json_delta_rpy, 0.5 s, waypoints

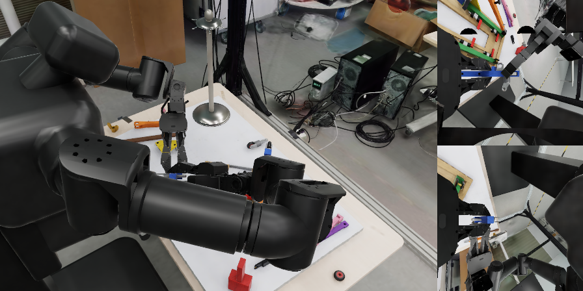R 239 16 181, -36 80 -48, 38 60 70, 20. L 262 61 139, -38 -60 -70, -86 51 3, 18. Camera -52 -630 977, 40 59 -70, 83 -56 0

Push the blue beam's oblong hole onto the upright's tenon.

{"right": {"position": {"x": 0.5, "y": 0.8, "z": 0.8}, "rotation": {"roll": 0.3, "pitch": -0.1, "yaw": -0.1}, "grip": 0.00}, "left": {"position": {"x": -0.1, "y": -0.1, "z": 0.0}, "grip": 0.31}}
